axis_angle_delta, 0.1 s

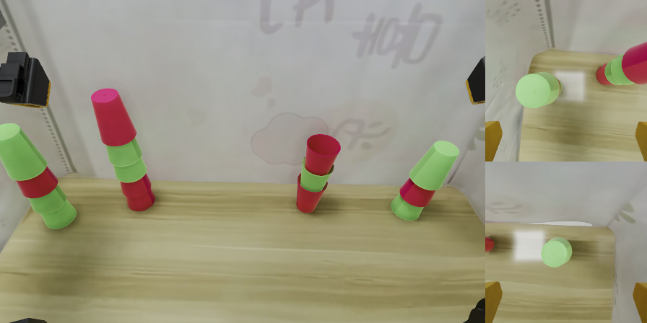R 272 -361 310, 46 -1 -89, -2 -100 0, 94. L 273 356 311, 48 0 -88, 2 -100 1, 94. Camera -84 56 544, 70 -6 -71, -6 -100 2

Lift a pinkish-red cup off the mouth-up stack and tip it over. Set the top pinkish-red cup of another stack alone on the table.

right position: 0.1 1.0 -0.4; rotation: 0.03 -0.53 0.84 0.9
left position: 0.3 -0.4 0.0
